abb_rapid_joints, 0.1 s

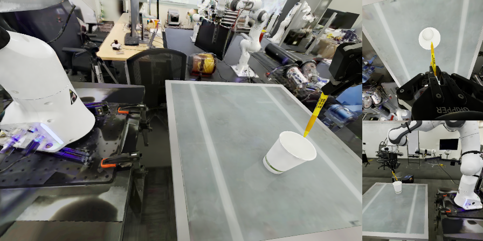R joints -38 20 27 -102 6 119 -97, 628 -98 254, 4 23 -97, -99 17 0, 14. Camera 272 -320 390, 15 68 -72, 99 -10 11
MoveAbsJ [-38.3,20.2,27.5,-102.1,6.4,119.3,-97.3], vmax, fine, tool0;
g_MoveTo 13.9;

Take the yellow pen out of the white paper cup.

MoveAbsJ [-38.2,21.4,27.6,-100.9,6.4,118.8,-97.1], vmax, fine, tool0;
g_MoveTo 0.0;
